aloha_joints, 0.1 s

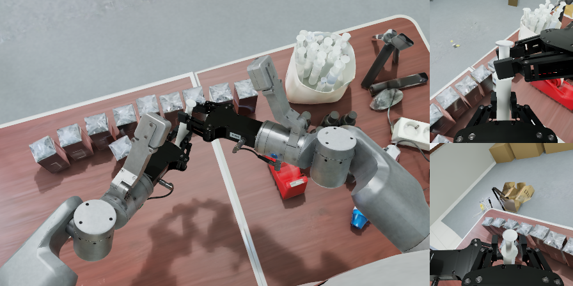R joints -1 21 -25 -107 44 27 7, 451 0 283, 66 71 -24, 56 -68 -47, 31. L joints -28 49 65 -109 -50 18 5, 435 29 231, 59 -66 -47, -75 -67 0, 18. Camera 144 56 1012, 31 -10 -94, -31 -95 0
[-0.496, 0.863, 1.126, -1.896, -0.876, 0.309, 0.095, 0.25, -0.018, 0.363, -0.444, -1.866, 0.765, 0.469, 0.128, 0.44]

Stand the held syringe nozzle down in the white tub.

[-0.496, 0.863, 1.126, -1.896, -0.876, 0.309, 0.095, 0.05, -0.009, 0.361, -0.451, -1.860, 0.753, 0.466, 0.124, 0.00]
